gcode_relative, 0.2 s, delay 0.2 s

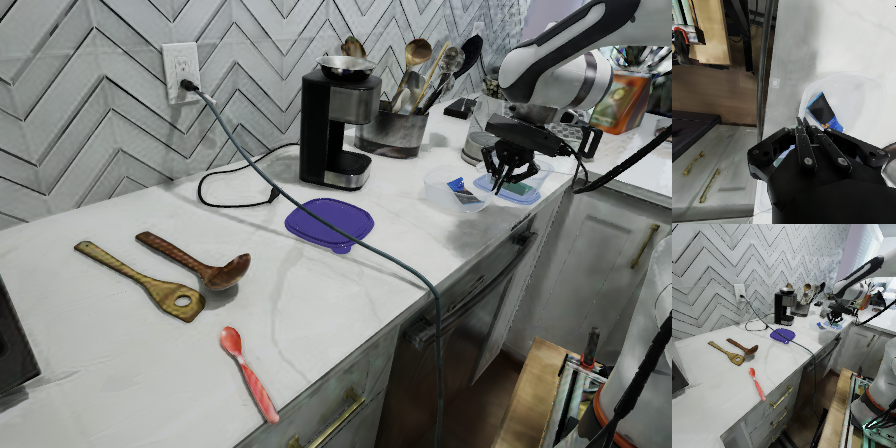R 331 -411 60, 12 0 -99, 99 1 12, 5. Camera 157 518 471, 46 -71 -53, -81 -58 7

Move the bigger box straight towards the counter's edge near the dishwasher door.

G91 G1 X-6.5 Y1.6 Z-6.3 A0.0 B0.0 C-0.7 S0.2
